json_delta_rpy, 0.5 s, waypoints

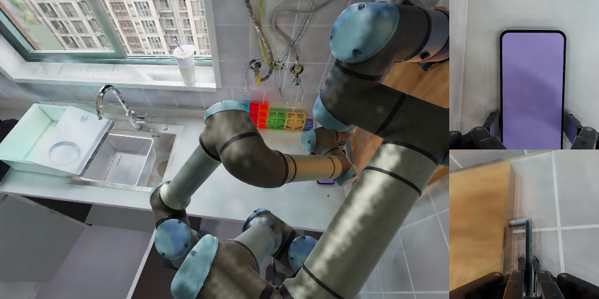R 335 -425 699, 42 -87 -27, 1 -29 96, 10. L 444 -343 3, 0 0 -100, -9 100 0, 79. Camera -118 -33 983, 52 13 -85, 14 -99 -7

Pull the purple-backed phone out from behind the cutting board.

{"right": {"position": {"x": -1.1, "y": 0.8, "z": 5.0}, "rotation": {"roll": -0.3, "pitch": -0.6, "yaw": 0.1}, "grip": 0.00}, "left": {"position": {"x": -0.1, "y": -0.3, "z": 6.2}, "grip": 0.91}}
